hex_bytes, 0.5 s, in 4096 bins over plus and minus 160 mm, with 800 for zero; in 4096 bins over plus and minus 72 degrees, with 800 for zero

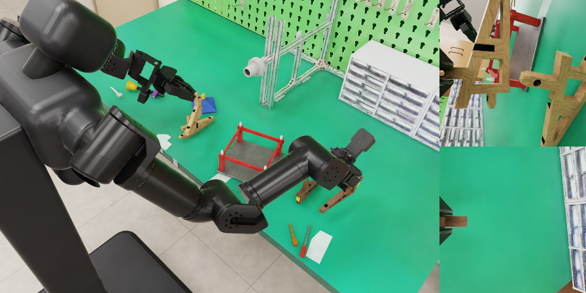R 422 932 759, 58 71 40, 57 0 -82, 14. L -91 869 1081, 86 42 -30, 25 16 95, 14. Camera 1057, 1 72 69, 100 -1 0

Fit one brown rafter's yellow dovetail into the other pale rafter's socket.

800800800800800800FFFAC754A9A9A2B8C6A16FFF
